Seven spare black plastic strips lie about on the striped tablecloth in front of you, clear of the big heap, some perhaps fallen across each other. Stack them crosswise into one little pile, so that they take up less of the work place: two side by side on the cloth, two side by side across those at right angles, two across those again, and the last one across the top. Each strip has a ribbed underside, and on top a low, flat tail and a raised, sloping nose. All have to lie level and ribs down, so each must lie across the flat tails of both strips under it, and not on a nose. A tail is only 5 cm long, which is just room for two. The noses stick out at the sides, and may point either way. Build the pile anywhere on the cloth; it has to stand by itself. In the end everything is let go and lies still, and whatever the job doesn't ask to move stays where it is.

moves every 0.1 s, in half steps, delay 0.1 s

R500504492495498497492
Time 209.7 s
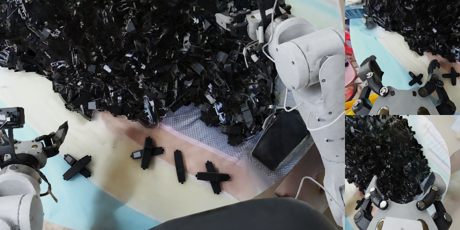C574 R537682360469559574592501538121e591692263 L425708304491560580599501510120e418690178

R498510483491496496492
R496516466487490493487
R496524451484486490491e548476508
R496528443486486488487e562474501
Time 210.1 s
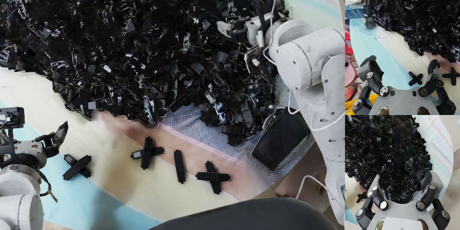C574 R535685354467567566590501544106e593691263 L425708304491560580599501510120e418690178

R501532440489486487491
R494526451490490491495
R496528450492490492492e545480493
R496532441492488490492
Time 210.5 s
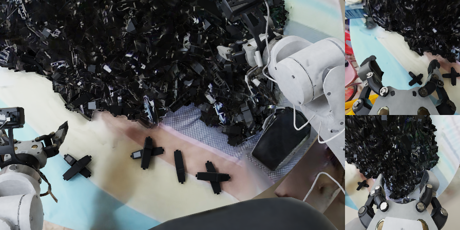C574 R535691343467574558586498551095e603687262 L425708304491560580599501510120e418690178

R497532446492488492495
R494534441492488492491e542478490
R497534437492488490492e548472489
R498532444492488490495
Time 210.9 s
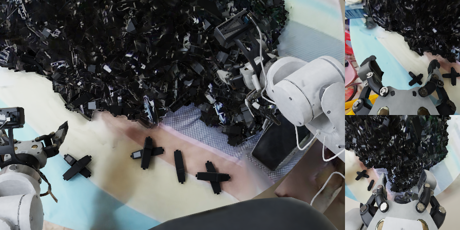C574 R534697331467579551581496558084e611684260 L425708304491560580599501510120e418690178

R497532446494488490491
R495536437492486490492e535474492
R496534443494488490495e538466497
R499532446497488489491
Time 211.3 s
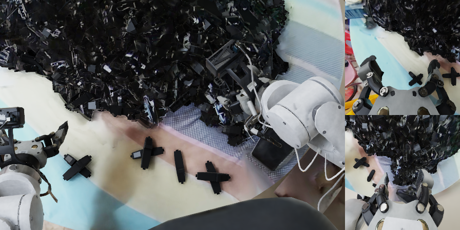C574 R533704320469584545576494565076e617680258 L425708304491560580599501510120e418690178

R495534439494486490492
R496532443494486490495e523474500
R498534444494486490491e526468504
R500534442497486489492
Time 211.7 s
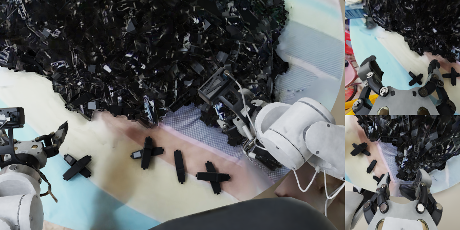C574 R532710308470587539568491572065e621676257 L425708304491560580599501510120e418690178

R497532446496488491495
R496534443496486491491
R497538439495484488492e508480510
R498532450494488490495e508474516
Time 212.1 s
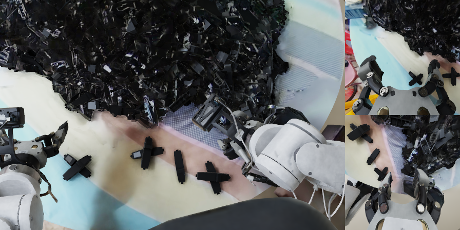C574 R532718296473590533560489579054e623674257 L425708304491560580599501510120e418690178

R498526458499486489491
R496532451499482487492
R495534447497480487488
R495530453497480487491e488494522
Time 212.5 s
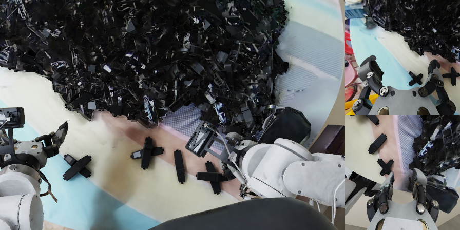C574 R531724287478593530550485586043e622672260 L425708304491560580599501510120e418690178

R497516472498488491495e494482525
R498510483500486492500
R499514481500482490500
R498512485500488492500
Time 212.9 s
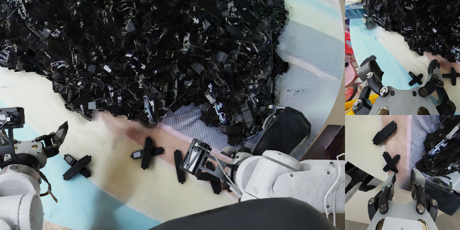C574 R531727282481595526538482591038e620671263 L425708304491560580599501510120e418690178

R497512487500488492500e487488526
R498512485500486490500e486482532
R499508489500488492500
R498508493502488492500
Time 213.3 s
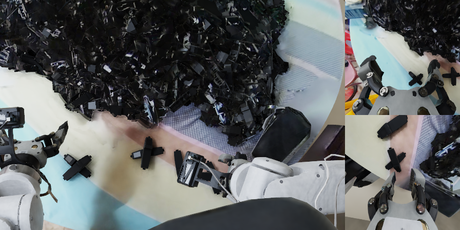C574 R531729279485596525529480594038e618670267 L425708304491560580599501510120e418690178

R500510492502486490500
R499508489502486492500e487482526
R500506494502484490500
R500506494503482488500
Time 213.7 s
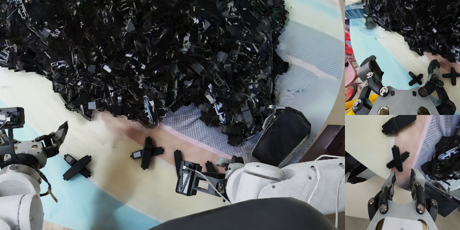C574 R531731278488596525518477596038e615668271 L425708304491560580599501510120e418690178

R499506496502482490500
R500504498502484490500
R500504498501494494500e487482519
hold
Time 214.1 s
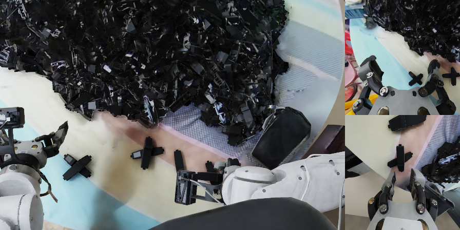C574 R531732277492596525507475597038e612665275 L425708304491560580599501510120e418690178

hold
hold
hold
R500510500
R500520500504500499500
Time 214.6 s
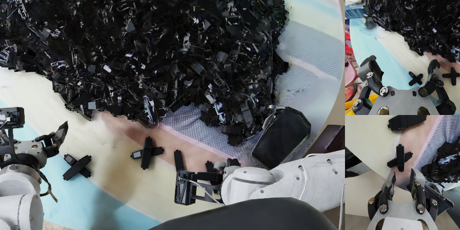C574 R531733277492596526507475597038e611664277 L425708304491560580599501510120e418690178

R502524499
R501526494502500499500e485486517
R500520498502500499493e484478523
R501514502502498499493
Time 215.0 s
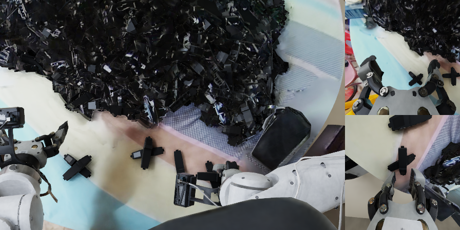C574 R531737276493596528508472596035e610664278 L425708304491560580599501510120e418690178

R501510502500500500490
R502506500500500500494
R502504500500500500471e491484512
R502502500500500498473e490482514
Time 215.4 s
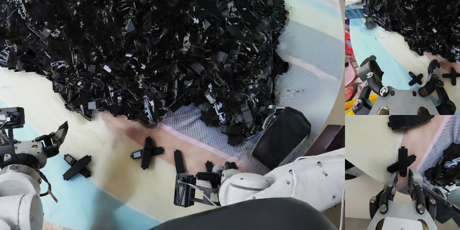C574 R531739276492596528508473596019e608662279 L425708304491560580599501510120e418690178

R501498504502498499482
R500500500500500500482
R500500500500500500482
R500486500
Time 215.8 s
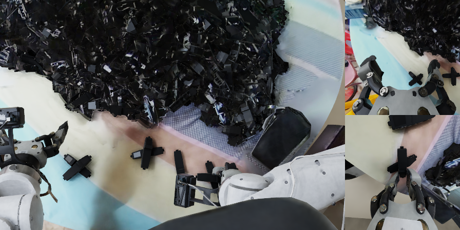C574 R531739277493596528507472596019e608660281 L425708304491560580599501510120e418690178

R500472500
R497472503500490500490
R494482507498482500490e500460515
R490492514496474499490e498454516
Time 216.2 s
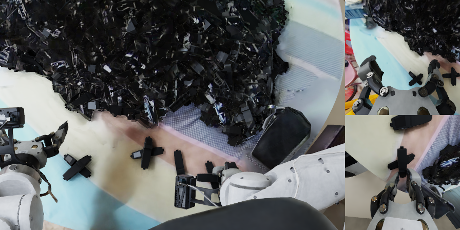C574 R530735276491596526501474597019e608657282 L425708304491560580599501510120e418690178

R486494523497464497490
R483498527497464497490
R480498530497466497490
R478498532497466497490
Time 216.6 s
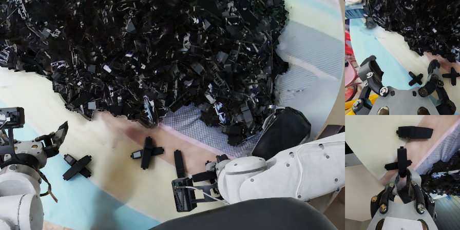C574 R526735280487597519474478594019e607651284 L425708304491560580599501510120e418690178

R473498532497466497490
R473498534497466497490e477472519
R471498534497466497490e475474518
R475500535499466496490
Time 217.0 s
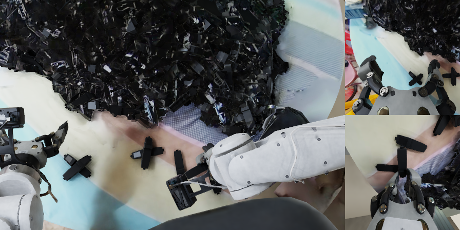C574 R521734286485598512449482584019e603647287 L425708304491560580599501510120e418690178

R473502532499466496490
R476502531499464496490
R478504530499464496490
R481506528500466494490
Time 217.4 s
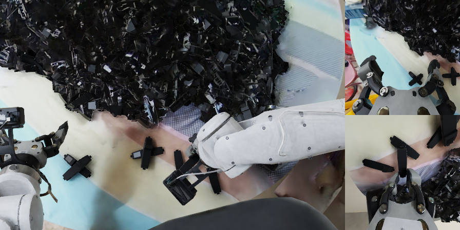C574 R516735292486599506428485568019e598644290 L425708304491560580599501510120e418690178

R482504524500466494490
R483502520500464494490
R485502519500466494490
R491502512500482498490
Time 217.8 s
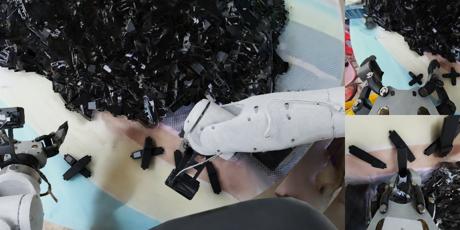C574 R513736295490599501412490547019e592643292 L425708304491560580599501510120e418690178

R493500511500480498490e475470508
R494502509500468494490e466462512
R499498514503480495490
R498500510501480496490
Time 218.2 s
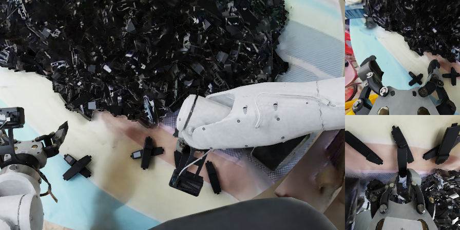C574 R511736297491600500406492533018e586638293 L425708304491560580599501510120e418690178

R496500507501468494490e469472507
R492500508501466494490e455452507
R497498514504464493490
R499500512504464493490
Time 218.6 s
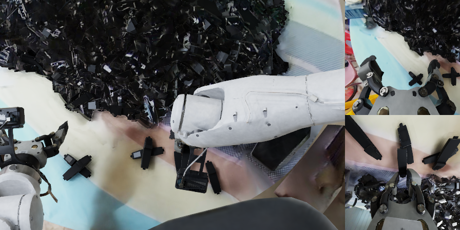C574 R510736298495600499400496508018e580633294 L425708304491560580599501510120e418690178

R499500506502464492490
R500500506503470495490e451446496
R500498506503478497490e452442494
R508498508503488495490
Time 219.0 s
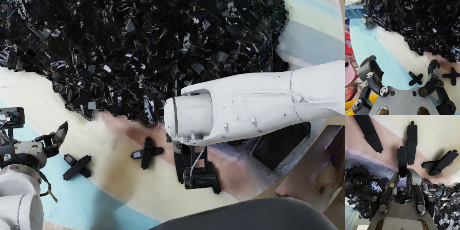C574 R509736298499600498401499486018e574626294 L425708304491560580599501510120e418690178

R502498507
hold
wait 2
R501508504
R501514504500502500490
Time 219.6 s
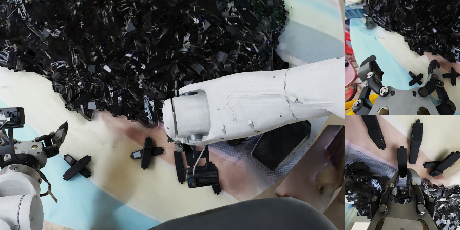C574 R509736299500600500401500485018e570623294 L425708304491560580599501510120e418690178

R502518500499504498490e472488497
R500516500e464480495
R502512509
R503514505
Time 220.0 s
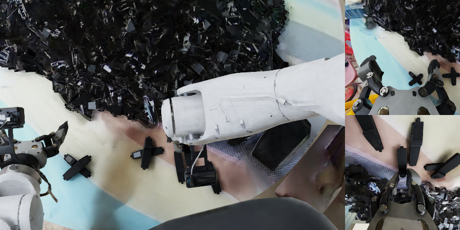C574 R509740300501600499401501486018e566622293 L425708304491560580599501510120e418690178

R502512500e477486494
R502508499e471480493
R503500505
hold
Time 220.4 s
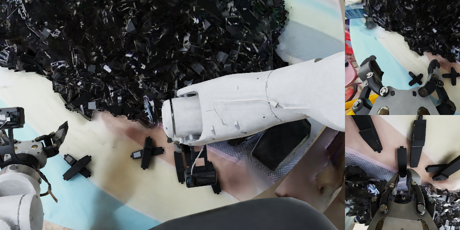C574 R509741300501600499401501486018e563620292 L425708304491560580599501510120e418690178

hold
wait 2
R500500500500500500514
R500500500500500500512
R500500500500500500510
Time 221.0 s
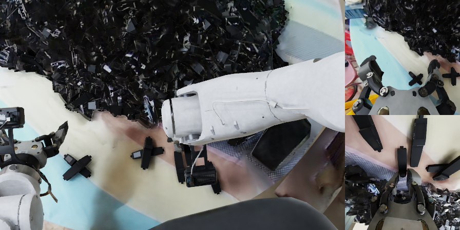C574 R509741300501600499401501486028e562620292 L425708304491560580599501510120e418690178

hold
hold
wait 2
R500486500
R500472500
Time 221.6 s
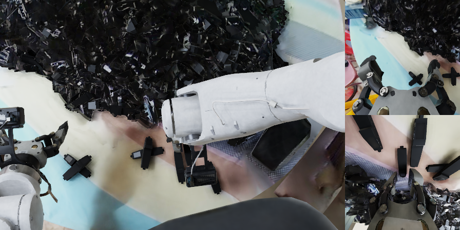C574 R509740300501600499401501486030e563619292 L425708304491560580599501510120e418690178

R506470493
R512472484500498500500e499458487
R526482471500496500500e501458488
R538490464502492499500
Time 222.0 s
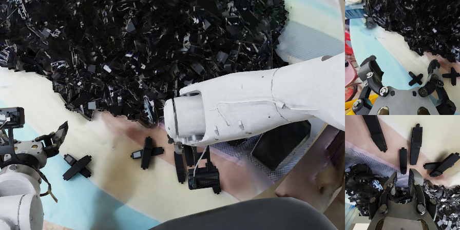C574 R512735297500600499401500485030e564613291 L425708304491560580599501510120e418690178

R539500458500494500506
R534504461500494500506
R520504478e501488496
R515504483500496500500e497488495
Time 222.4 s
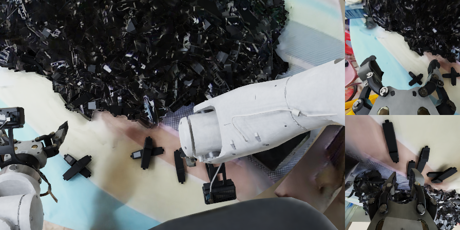C574 R518736289500600499402500481035e566610290 L425708304491560580599501510120e418690178

R519504482
R517502484
R512502486500496500500
R512502486500494500500
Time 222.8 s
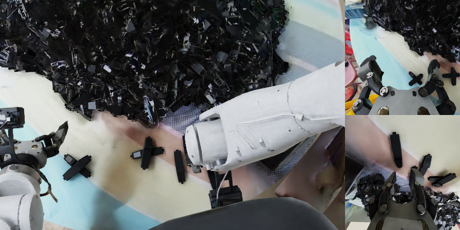C574 R520736286501600499402500479035e567609289 L425708304491560580599501510120e418690178

R511502488
R508500492502496500500
R508500492
R508502492500496502500
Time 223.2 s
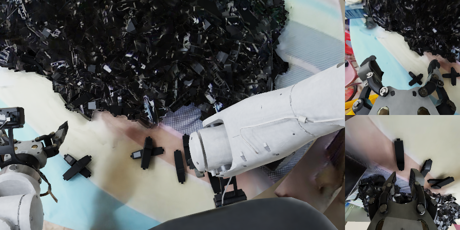C574 R522736284501600500403501476035e567608289 L425708304491560580599501510120e418690178

R508502494500494502500
R508500492
R506500491500496500500
R505500495500496500500
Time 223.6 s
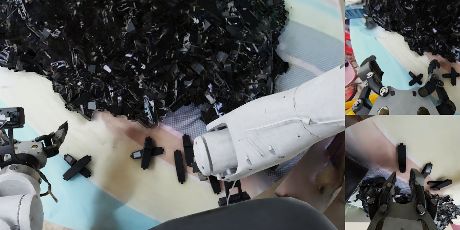C574 R524737282500600499404500473035e568608289 L425708304491560580599501510120e418690178

R502500499
hold
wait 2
R500508502
R499518504
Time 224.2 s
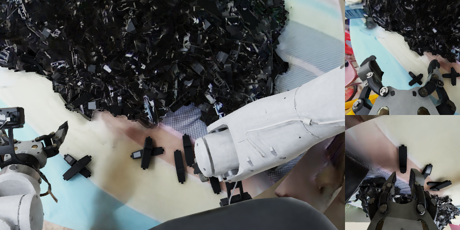C574 R524737283500600500404500472035e568609289 L425708304491560580599501510120e418690178

R501520502500500500496
R500518500
R500512500500498500492
R500508500500498500494
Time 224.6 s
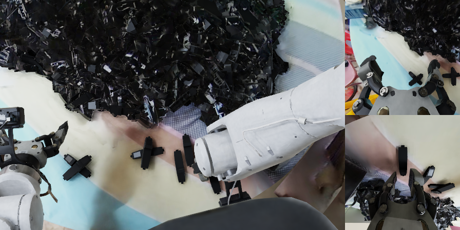C574 R524740283500600500404500472030e567611290 L425708304491560580599501510120e418690178

R500504498500500498470
R500502498500500500473
R500500500500500500483
R500500500500500500483
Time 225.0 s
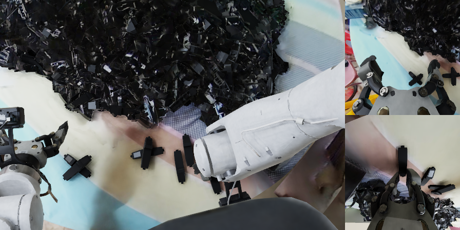C574 R524741283500600500404500472018e567611290 L425708304491560580599501510120e418690178

R500500500500500500483
R500486500
R500472500
R496470501500490500490
R489474501500482500490
R479482503502472500490
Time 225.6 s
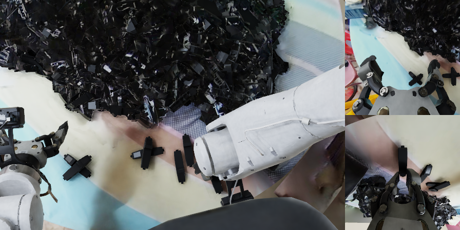C574 R523736283500600499406500465018e566607288 L425708304491560580599501510120e418690178

R470488503502464500490
R462494505502462500490
R455498507502462500490
R453500507500462500490
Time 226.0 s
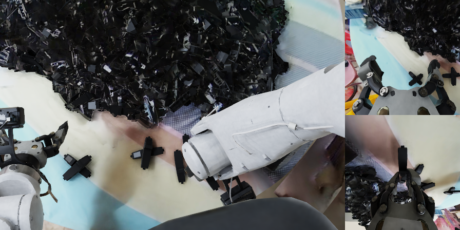C574 R516734283500600500419500441018e559604286 L425708304491560580599501510120e418690178

R453500505500462500490
R458500504502462500490
R462500503502462500490
R468500504500464500490
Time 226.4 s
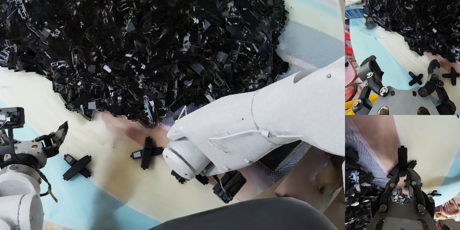C574 R508734284500600500436500423018e552604284 L425708304491560580599501510120e418690178

R472500505500464500490
R484500504502478500490
R489500503502478500490e494506500
R485502502500468500490e494506500
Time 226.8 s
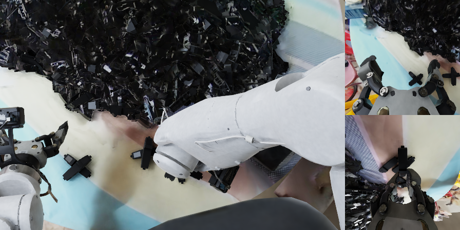C574 R504734285500600500457500409018e547604282 L425708304491560580599501510120e418690178

R486502499500480500490
R490500500500478500490
R487500501500468500490
R488500505502464500490
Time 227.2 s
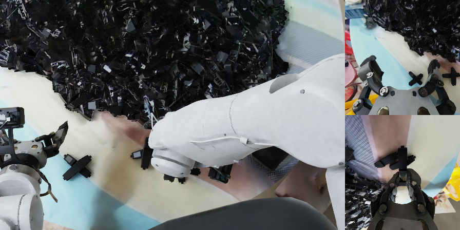C574 R501734284500600500477500403018e545605282 L425708304491560580599501510120e418690178

R489500503500462500490e499506504
R493500502500464500490e504508507
R490502500500464500490
R494502499500470500490
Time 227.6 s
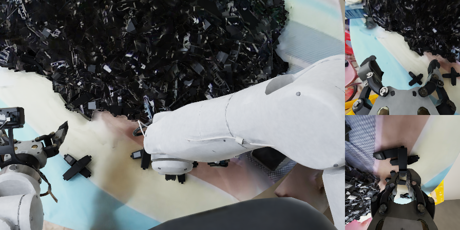C574 R499734285500600500505500400018e544605281 L425708304491560580599501510120e418690178

R496500501500476500490
R498500501500488500490e509506506
Re510506509
hold
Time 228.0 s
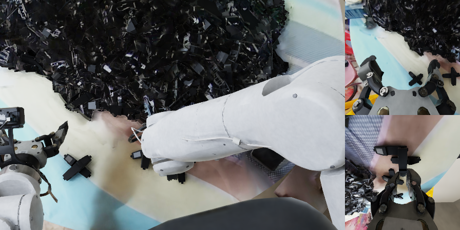C574 R499734285501600500515500401018e544606281 L425708304491560580599501510120e418690178

hold
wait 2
R498506500
R498512500
R496514499
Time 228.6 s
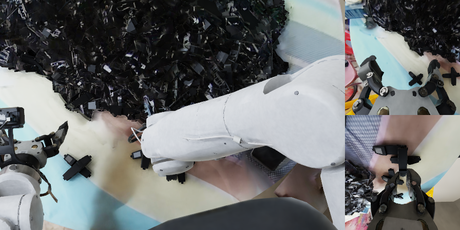C574 R498735285500600500515500401018e544607282 L425708304491560580599501510120e418690178

R498510500
R500512500e508516510
R500514500e509520513
R499510496
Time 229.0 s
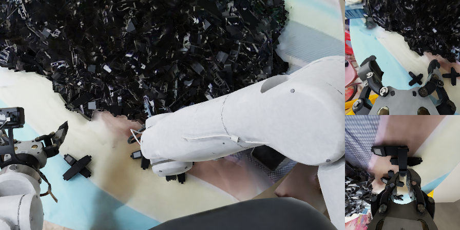C574 R498738285501600500515500401018e544609283 L425708304491560580599501510120e418690178

R499506498
hold
hold
hold
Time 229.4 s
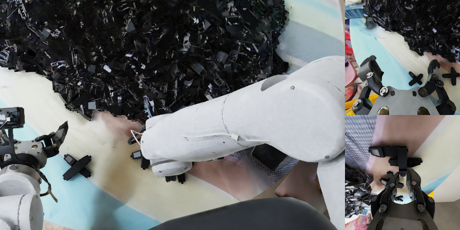C574 R498739285500600500515500401018e544611284 L425708304491560580599501510120e418690178

hold
R500500500500500500514
R500500500500500500513
R500500500500500500510
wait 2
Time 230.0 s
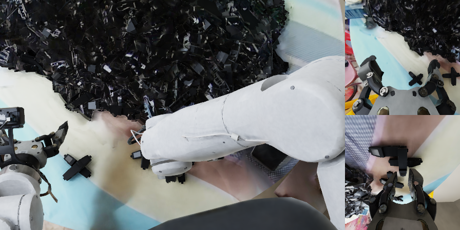C574 R498739285500600500515500401029e545610284 L425708304491560580599501510120e418690178

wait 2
R500486500
R500472500
R498470500500510500500
R498474501498520500500
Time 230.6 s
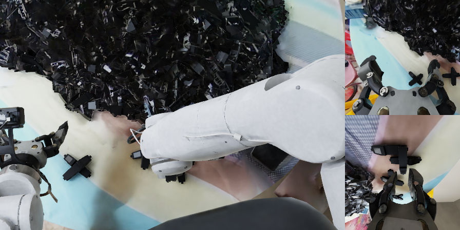C574 R498735285501600500512500401029e546609284 L425708304491560580599501510120e418690178

R495486505496530499505
R491494510494536499505
R487498509494538499505
R484500513494538499500
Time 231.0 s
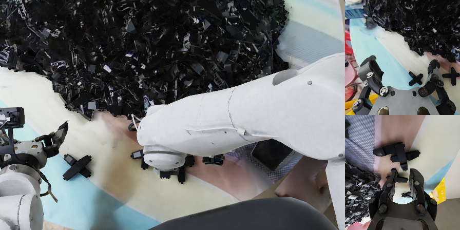C574 R497733287501600497487497401034e547609285 L425708304491560580599501510120e418690178

R484500513494536500500
R484500515494538500500
R484500513494538500500
R483500512494538500500
